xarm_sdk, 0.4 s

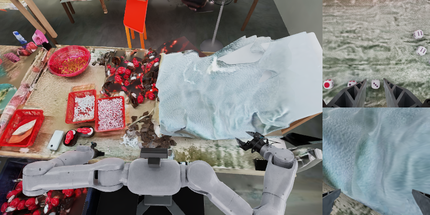R 255 -508 302, 72 38 -58, 48 -88 2, 78. L 190 437 19, 26 -1 -97, -3 -100 0, 19. Camera -102 -33 1264, 49 1 -87, 3 -100 0
right.set_servo_cartesian([255.3, -508.4, 302.0, 178.5, -54.3, 30.1])
right.set_gripper_position(850)
left.set_servo_cartesian([189.9, 436.6, 18.6, 179.8, -14.8, -1.5])
left.set_gripper_position(208)

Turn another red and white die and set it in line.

left.set_servo_cartesian([198.5, 430.1, 36.1, 176.5, -15.4, -12.3])
left.set_gripper_position(157)
